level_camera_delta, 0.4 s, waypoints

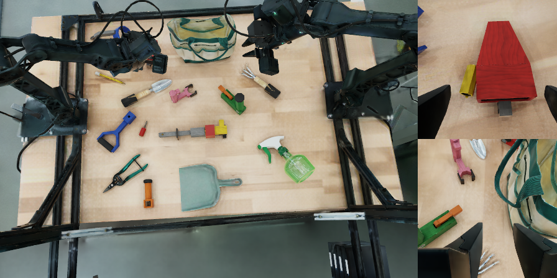R 106 812 446, -67 75 3, -8 -11 99, 26. L -220 940 488, 13 84 52, 98 -1 -22, 80. Camera 986, 0 98 22, 100 1 0

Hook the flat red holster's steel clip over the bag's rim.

R500500500500500500501 L502517510500499501460
